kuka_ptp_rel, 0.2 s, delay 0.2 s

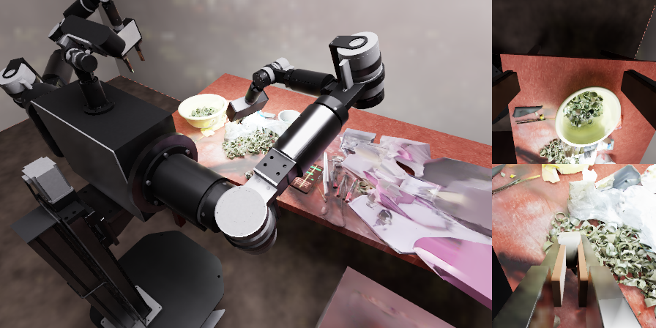R joints 20 81 -18 -89 104 46 9, 480 -60 193, 23 47 -85, 93 -38 5, 7. L joints -15 48 -23 -99 84 -117 21, 426 455 314, 21 3 -98, 96 19 21, 74. Camera -273 -624 872, 58 41 -70, 58 -82 0

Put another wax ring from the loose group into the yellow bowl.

R: PTP_REL {A1 -5.95, A2 6.48, A3 3.31, A4 8.90, A5 -7.08, A6 -2.45, A7 1.79}
R: GRIP(0.0)
L: GRIP(73.5)
